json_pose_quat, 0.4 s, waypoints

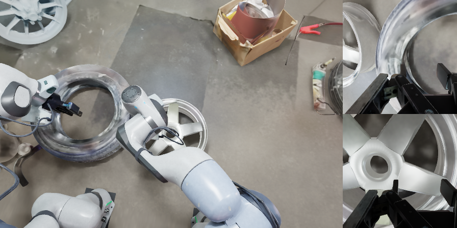R 407 63 244, -4 -10 -99, -5 99 -10, 66. L 389 400 321, -3 -35 -94, 0 94 -35, 51. Camera 188 -71 1161, 31 5 -95, 17 -99 0
{"right": {"position": [0.407, 0.063, 0.244], "rotation": [0.022, 0.026, -0.998, 0.050], "gripper": 0.066}, "left": {"position": [0.389, 0.400, 0.321], "rotation": [0.016, -0.003, -0.984, 0.178], "gripper": 0.051}}

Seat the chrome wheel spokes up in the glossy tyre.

{"right": {"position": [0.416, -0.123, 0.243], "rotation": [0.004, 0.028, -0.987, -0.157], "gripper": 0.065}, "left": {"position": [0.391, 0.251, 0.268], "rotation": [-0.003, 0.022, -0.966, 0.257]}}
